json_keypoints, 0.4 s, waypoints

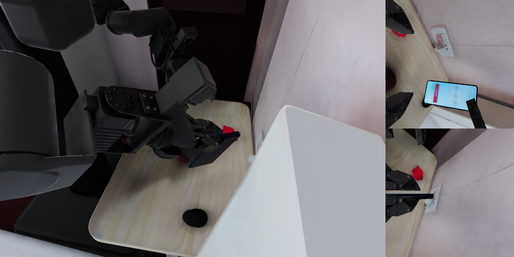R 411 -185 223, 54 60 -59, 51 -79 -33, 11. L 348 -6 152, 64 -59 -49, -60 -78 15, 103. Camera 427 -499 553, -15 70 -69, 98 22 0
{"right": {"points": [346.3, -257.2, 293.2, 403.5, -173.0, 227.7, 419.4, -197.6, 217.3]}, "left": {"points": [270.7, 64.4, 211.4, 310.8, -54.4, 161.7, 384.8, 41.9, 143.2]}}

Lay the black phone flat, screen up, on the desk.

{"right": {"points": [379.3, -243.0, 288.0, 429.9, -154.7, 223.6, 440.6, -169.3, 215.1]}, "left": {"points": [293.7, 28.7, 206.8, 325.1, -92.3, 160.0, 403.8, -8.0, 140.9]}}
